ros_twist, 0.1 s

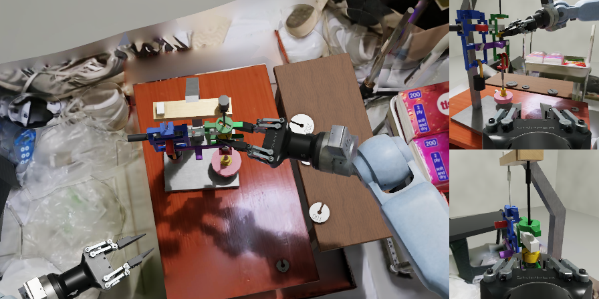R 476 -45 262, 39 88 -26, 92 -40 0, 28. L 304 138 164, 40 -88 -26, -91 -41 0, 32. Camera 108 6 1352, 30 -4 -95, -13 -99 0

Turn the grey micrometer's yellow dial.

right_twist: {linear: {x: -0.004, y: 0.005, z: -0.001}, angular: {x: 0.00, y: 0.00, z: -0.69}}
right_gripper: {position: 0.000}
left_twist: {linear: {x: 0.000, y: 0.000, z: 0.000}, angular: {x: 0.00, y: 0.00, z: 0.00}}
left_gripper: {position: 0.032}
